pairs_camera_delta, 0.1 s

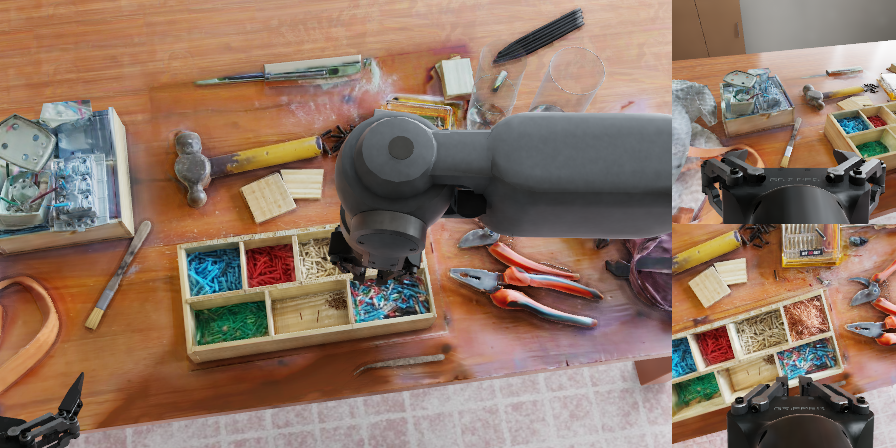R 38 62 892, -1 34 94, 99 14 -4, 13. L -314 148 829, 12 -56 82, 99 12 -6, 102. Camera 986, 0 -36 -93

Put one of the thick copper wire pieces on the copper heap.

R: position x=-43 y=+14 z=+15 rotation rx=-0.6 ry=+0.3 rz=-0.3 grip=-1
